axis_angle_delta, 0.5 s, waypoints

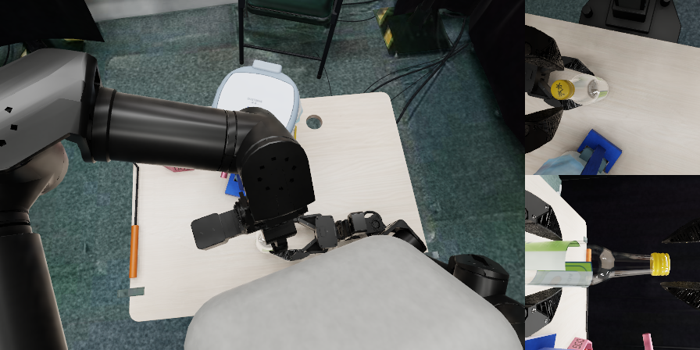R 261 3 73, 0 100 0, 100 0 0, 61. L 261 3 214, 0 0 -100, 98 22 0, 48. Camera 153 33 914, 31 -3 -95, -9 -100 0

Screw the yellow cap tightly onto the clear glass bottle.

right rotation: -0.90 0.21 0.37 0.1; gripper: 2.0
left position: 0.3 0.2 0.0; rotation: 0.00 -0.01 1.00 17.7; gripper: 4.8
